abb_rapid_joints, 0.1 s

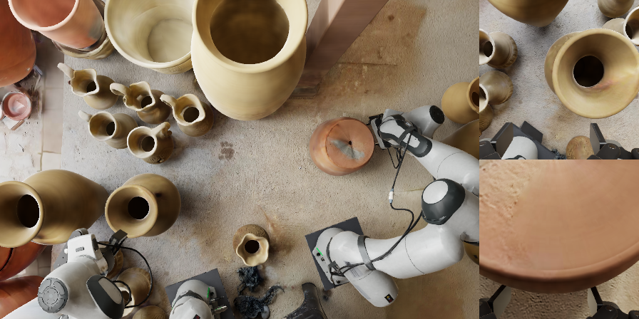R joints -71 43 22 -121 -7 146 -139, 370 -638 108, 2 32 -95, 100 3 3, 89. L joints 31 -45 -12 -143 -10 100 -15, 321 382 558, 4 -3 -100, 63 -78 5, 89. Camera 410 -59 1612, 4 0 -100, -35 -94 -1
T_ROB_R: MoveAbsJ [-71.4,42.6,22.5,-120.6,-6.5,146.2,-138.9], vmax, fine, tool0;
T_ROB_R: g_MoveTo 89.4;
T_ROB_L: MoveAbsJ [30.7,-44.7,-11.5,-143.4,-10.4,100.1,-15.3], vmax, fine, tool0;
T_ROB_L: g_MoveTo 89.5;

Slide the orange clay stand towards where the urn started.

T_ROB_R: MoveAbsJ [-71.3,42.5,22.4,-120.6,-6.3,146.2,-139.0], vmax, fine, tool0;
T_ROB_R: g_MoveTo 89.6;
T_ROB_L: g_MoveTo 89.6;
